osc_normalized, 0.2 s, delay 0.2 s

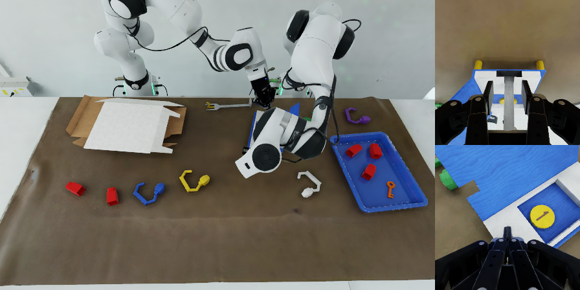R 285 211 63, 44 37 -82, 65 -76 1, 0. L 506 150 65, -57 16 -81, -26 -96 -1, 37. Camera 1041 -46 876, -58 3 -82, 2 100 2

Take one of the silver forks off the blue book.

[0.003, -0.002, -0.002, 0.000, 0.000, 0.000, 1.00, -0.041, 0.008, -0.004, 0.000, 0.000, 0.000, 0.13]
